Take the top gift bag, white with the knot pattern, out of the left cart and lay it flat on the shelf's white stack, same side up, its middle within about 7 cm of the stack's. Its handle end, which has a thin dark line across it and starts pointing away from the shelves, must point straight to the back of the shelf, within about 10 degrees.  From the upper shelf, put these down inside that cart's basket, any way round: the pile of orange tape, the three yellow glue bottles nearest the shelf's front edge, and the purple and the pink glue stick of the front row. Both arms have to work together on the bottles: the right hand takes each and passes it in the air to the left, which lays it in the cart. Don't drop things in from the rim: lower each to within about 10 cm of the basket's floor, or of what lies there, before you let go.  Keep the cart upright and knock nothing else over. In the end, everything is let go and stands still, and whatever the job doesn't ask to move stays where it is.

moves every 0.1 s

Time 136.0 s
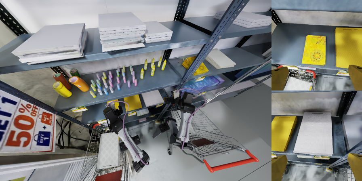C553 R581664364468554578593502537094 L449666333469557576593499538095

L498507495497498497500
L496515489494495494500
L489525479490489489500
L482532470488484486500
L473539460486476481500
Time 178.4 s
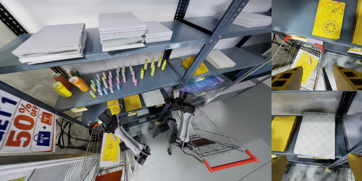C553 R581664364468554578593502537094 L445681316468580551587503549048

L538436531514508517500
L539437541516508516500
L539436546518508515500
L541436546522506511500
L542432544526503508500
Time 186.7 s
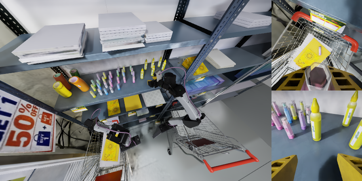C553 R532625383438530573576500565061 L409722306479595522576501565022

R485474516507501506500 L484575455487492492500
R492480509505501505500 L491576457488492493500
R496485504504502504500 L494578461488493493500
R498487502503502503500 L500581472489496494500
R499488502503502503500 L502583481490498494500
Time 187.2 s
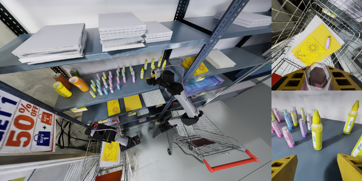C553 R528621387437526573576500565061 L405757290491599506568502573022

R499489502503502503500 L505585493490501495500
R499491503502502503500 L506586500491503495500
R499492502502501502500 L505586504491504495500
R500494502 L502584509491504496500
R500496501 L500580510492504497500
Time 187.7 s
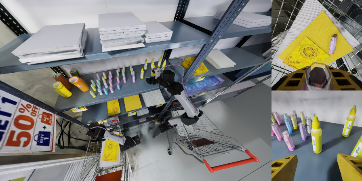C553 R528618387437523575577500564061 L407795290500600497571502570022

L502577508492503497500
L505568505493502497500
L508561502494501496500
L511546499495500496500
L512535498495500496500
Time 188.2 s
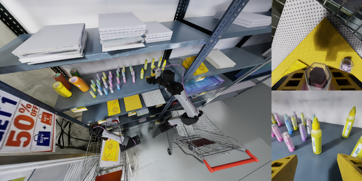C553 R528618387437523575577500564061 L405821293500600493573504568022

L514522497495500496500
L514515497496500495500
L515508496496499495500
L516505496496499495500
L518503495496499495500
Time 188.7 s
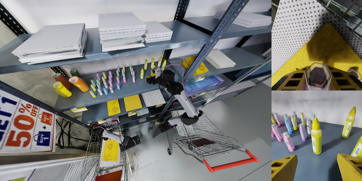C553 R528618387437523575577500564061 L404826293499600493574505568022

L519503495496499494500
L519503495496500494500
L520503495496500494500
L519502495496500494500
L516502495497500495500
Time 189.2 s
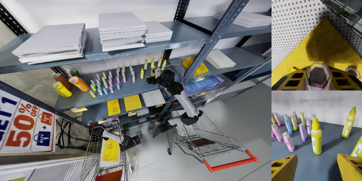C553 R528618387437523575577500564061 L406826293501600491574505568022

L511501496498500496500
L506500497
L502500499
hold
hold
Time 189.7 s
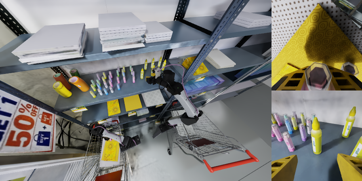C553 R528618387437523575577500564061 L409826292505599489574504567022

L498499500
L498499501
hold
L498499501
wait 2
L498499501
R497500504500500501500 L498500500500500501521
R494498507501500501500 L498500500500500501521
R486499516 L498500501500500501513
R480499522
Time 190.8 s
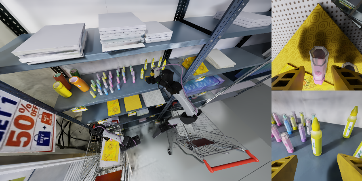C553 R526619390438523575577500564061 L409826292505599489574504567042

R475500529 L499494500
R473501531 L500489500500500500500
R474501529 L501473500501500499500
R476500527502500502500 L495457502
R480499522502500502500 L491434502503499502500
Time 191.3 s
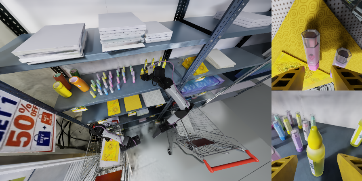C553 R517622401438525574577500564061 L414823290509599488574502567042

R483497519502500502500 L489421501505498503500
R488497513502500502500 L495412497506497502500
R491497509502500502500 L501409494507496500500
R494496505502500502494 L506409492508496499500
R496495503502500502494 L509409492508497498500
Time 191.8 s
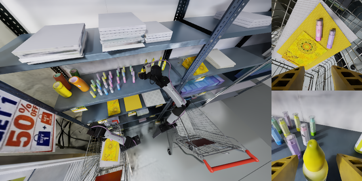C553 R512623407438525574577500564058 L411785289503600494570502571042

R497495502502500502488 L508410496510497500500
R497495501502500502488 L507411498510498501500
R497496501502500502488 L507413508512499503520
R497497501501500501488 L507415516513501505520
R498499501500500501488 L512418527515505506511
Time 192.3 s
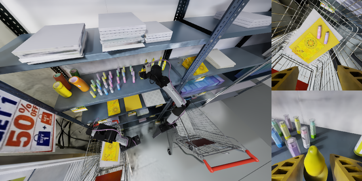C553 R512622407438523575577500564036 L409750290493600506568501574061

R498501501500500500488 L516420534517507507500
R500502499498500499488 L523421540518509508500
R501502497497500498488 L527420543519511510500
R504494492498500498488 L533419541520511510500
R507487487498500499488 L538420538521511510500
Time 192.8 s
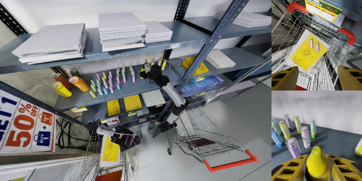C553 R511621407437524574576500564027 L418720302480594527576498565061

R514482474500499500494 L545421534521512510500
R520482463500499501494 L550422532522513511500
R529491445499498499494 L553422531525514512500
R538494430498497499504 L554421531529515513500
R543495422499496500500 L552422539534518513500
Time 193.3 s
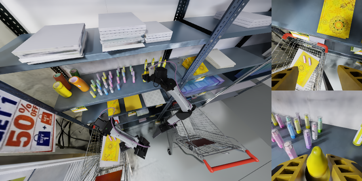C553 R518617390435524572574500568027 L436692313471579554586497550061

R542497421500496500500 L550422547538521513500
R530501422500490500500 L550427555541526509500
R518504425501485500500 L549429559544530507500
R497511433501475499500 L556436554543535504500
R480517438501467498500 L562438548542539502500
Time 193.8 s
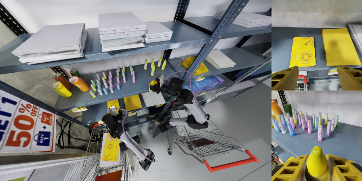C553 R526614359421519558559500581027 L457671332491544589598487516061

R464528449502459497500 L571437534540542501500
R454535455503453497500 L578435521539545502500
R456539462503452499500 L583440504536546503500
R463536466503452501500 L584447491533547503500
R474530471502457504500 L576458482527542504500
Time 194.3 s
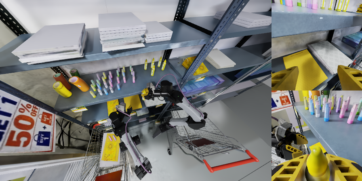C553 R511632347404526512512501599027 L485658340542509590590485460062

R482526474501462505500 L568467476523538504500
R491518478501472505500 L550475478518529504500
R496511483501479505500 L536482481514521504500
R501503487501486504500 L521484486511512504500
R503500491501491503500 L513486489509507504500
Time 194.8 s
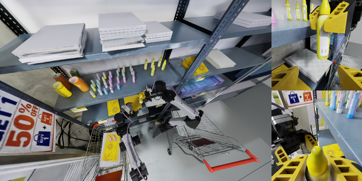C553 R506639342404523485486503599027 L501653335567497575574492433062

R503500493501494502500 L507489491508504504500
R503501495501496501500 L506491493507503503500
R503502496500497501500 L505491493506503503500
R503503497 L505492493506502503500
R503503497 L504492494505502503500
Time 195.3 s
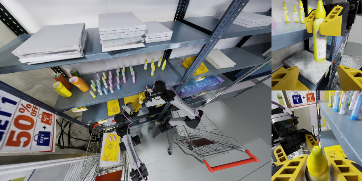C553 R506639342404522483483502598027 L502652334568496573573495432062

R503501498 L503495497504501502500
R503498498 L501497499
R503498498
R502498499
R501499499
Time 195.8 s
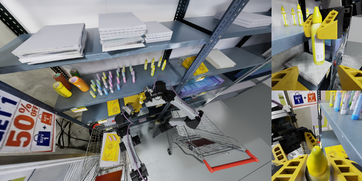C553 R507639341404522481481502598027 L503650333569494572572499431062

hold
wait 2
L499500507500496500500
L498500513500493500500
L504499518501493500500
L509497523501493500500
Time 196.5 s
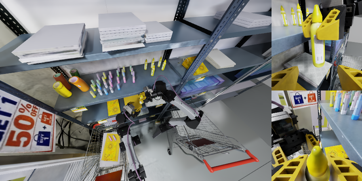C553 R507639341404522481481502598027 L505651335569494572572498431062

L516496526501495501500
L520494527501496501500
L518493525501497501500
L514493522502496501500
L508492517503496502500
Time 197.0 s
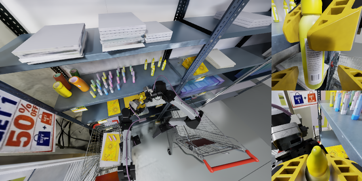C553 R507639341404522481481502598027 L515653343572497570570494428062

L505489512505496502500
L500486507506496502494
L498487505506497502494
L497488503505497501488
L498487502505498501488
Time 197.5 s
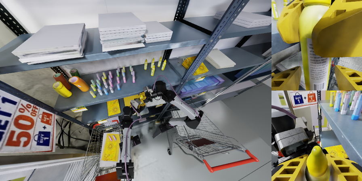C553 R507639341404522481481502598027 L516654345570499571571494430049

L498487502505498501488
L498487502505498501488
L499489501505499501488
L499494501503499501488
L500498501501500501488
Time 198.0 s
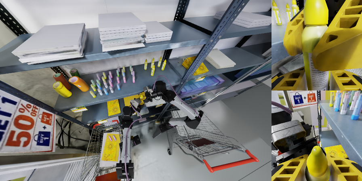C553 R507639341404522482481502598027 L516651346569496572572497431029

L500500500501500501488
L500500500500500500488
L500500499500500500488
L500500500500500500494
L500500500500500500494
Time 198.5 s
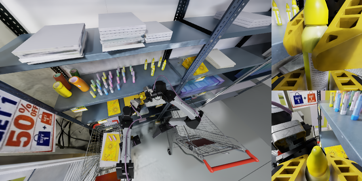C553 R507639341404522482481501598027 L516651346569496572572498431028

L500501500500500500494
L501500500500500500504
R500500500500500500520
R500500500500500500520
R500500500500500499513
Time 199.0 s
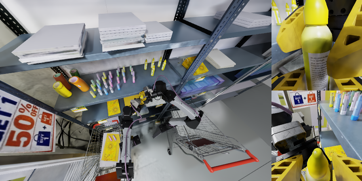C553 R507639341404521482481501598045 L516651346569496572572498431028

hold
hold
hold
R507502496499497498500 L501500497499502500500
R514504493498495497500 L502501496499503500500
R526501498497497497500 L500505488498505500500
